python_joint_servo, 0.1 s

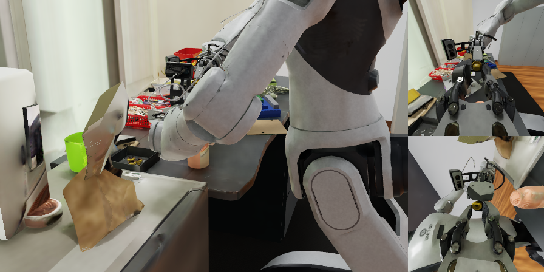R joints 2 -45 -34 -92 77 -33 47, 331 -9 238, -17 98 -9, 2 -9 -100, 23. L joints 58 -48 -23 -88 64 -29 48, 331 8 232, 16 -94 29, -99 -17 0, 21. Camera -169 1136 543, 36 -86 -35, -92 -39 -1
right.servo_j([0.038, -0.790, -0.592, -1.601, 1.345, -0.569, 0.812])
right.gripper.move(0.023)
left.servo_j([1.014, -0.844, -0.409, -1.541, 1.125, -0.503, 0.843])
left.gripper.move(0.021)

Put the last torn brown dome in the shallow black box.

right.servo_j([0.038, -0.789, -0.592, -1.602, 1.345, -0.569, 0.813])
right.gripper.move(0.014)
left.gripper.move(0.033)
